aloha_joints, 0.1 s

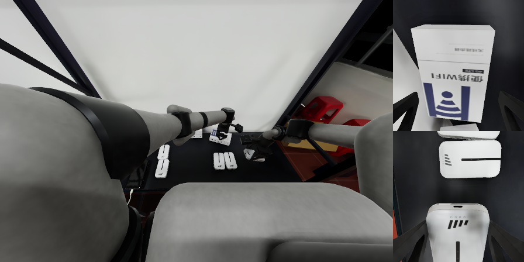R joints -36 83 -56 -129 4 26 -52, 379 -224 115, 0 26 -97, 100 0 0, 63. L joints -51 -11 -67 -52 -28 34 -63, 564 -112 70, 13 -3 -99, -93 34 -13, 89. Torso joints 708. Base. Camera 62 62 608, 70 0 -72, 0 -100 0
[-0.887, -0.197, -1.178, -0.906, -0.486, 0.592, -1.106, 0.98, -0.631, 1.449, -0.984, -2.257, 0.074, 0.460, -0.903, 0.70, 0.708, 0.000, 0.000, 0.000]

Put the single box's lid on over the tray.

[-0.874, -0.207, -1.178, -0.895, -0.500, 0.589, -1.090, 1.00, -0.631, 1.449, -0.984, -2.257, 0.074, 0.460, -0.903, 0.64, 0.708, 0.000, 0.000, 0.000]
